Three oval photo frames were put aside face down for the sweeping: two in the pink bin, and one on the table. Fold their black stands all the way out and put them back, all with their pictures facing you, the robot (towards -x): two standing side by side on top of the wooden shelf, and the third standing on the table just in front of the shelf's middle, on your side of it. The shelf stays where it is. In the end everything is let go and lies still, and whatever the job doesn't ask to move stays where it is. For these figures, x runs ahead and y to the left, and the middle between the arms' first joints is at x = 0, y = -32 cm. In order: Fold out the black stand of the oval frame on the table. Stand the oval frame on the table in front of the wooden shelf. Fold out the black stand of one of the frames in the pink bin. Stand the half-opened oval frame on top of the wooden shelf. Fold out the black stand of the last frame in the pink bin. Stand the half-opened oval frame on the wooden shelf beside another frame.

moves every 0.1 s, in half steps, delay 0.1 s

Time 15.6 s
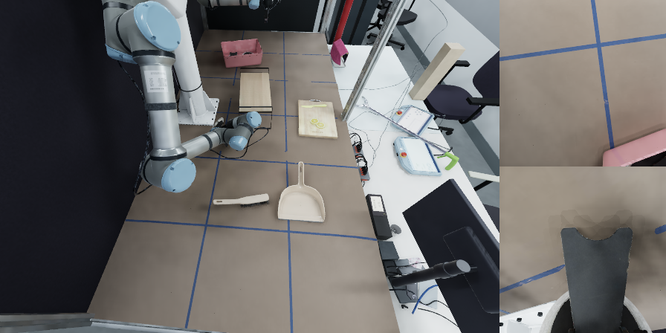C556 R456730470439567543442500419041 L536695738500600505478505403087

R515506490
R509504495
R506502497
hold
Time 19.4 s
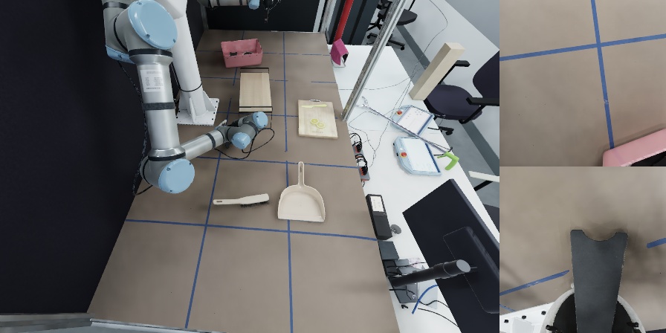C556 R463726466439567542445503416064 L536695738500600505478505403087

R529420474534426453500
R523416477541412444500
R520414481544402439500
R512422486546398437490
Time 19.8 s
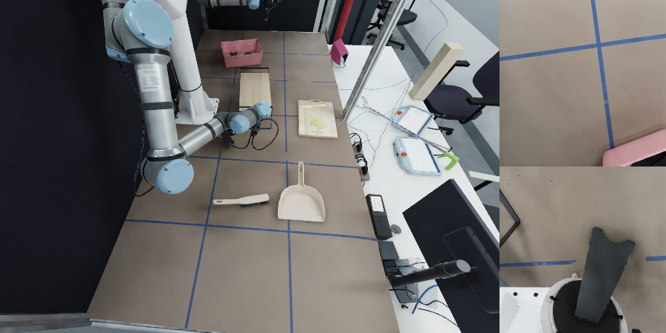C556 R467717463441573535473523406064 L536695738500600505478505403087

R507430491546398437490
R492446503548396435490
R482462513547396433490
R472476520544402437500
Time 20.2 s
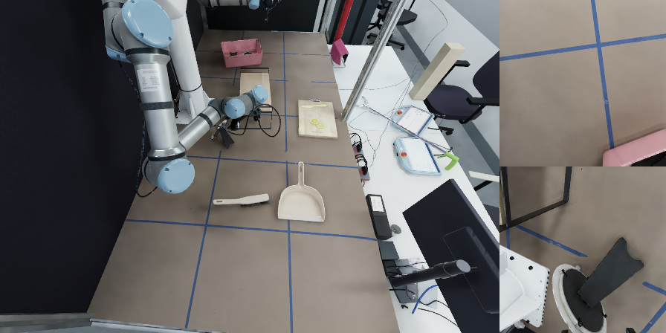C556 R468708462450582526522542412054 L536695738500600505478505403087

R465488525543408444500
R469492522534426455500
R472496520527442464500
R480498515517462477500
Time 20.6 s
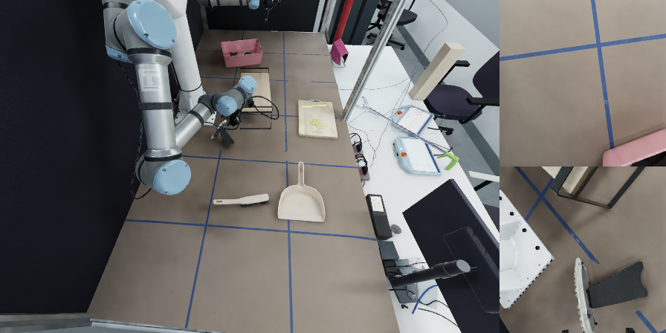C556 R465706464461589524562545436054 L536695738500600505478505403087

R487500510510478486500
R491500505505488493500
R494500503504494497500
R494500501
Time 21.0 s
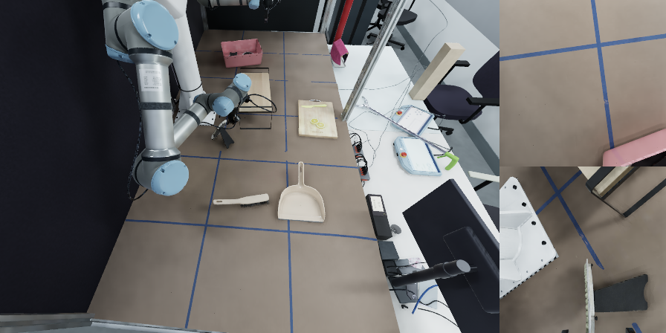C556 R464705465465590525573543446054 L536695738500600505478505403087

R494502501
R496502501
R496500501
hold
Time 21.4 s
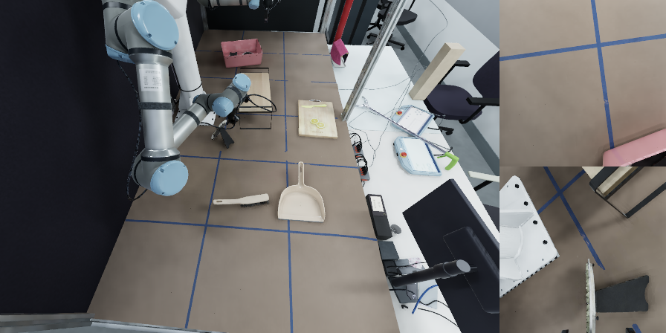C556 R463706465465590525574543448054 L536695738500600505478505403087

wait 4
R498506502
R497512505498502498500
R491530509500504498500
R486546512
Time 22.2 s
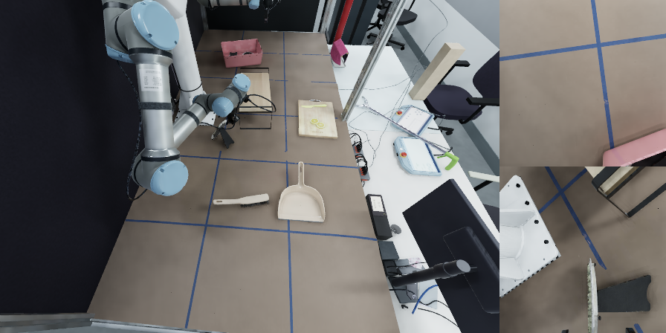C556 R463706466465590525573543448054 L536695738500600505478505403087

R482558515
R478564517500504500500
R480560515
R482552513
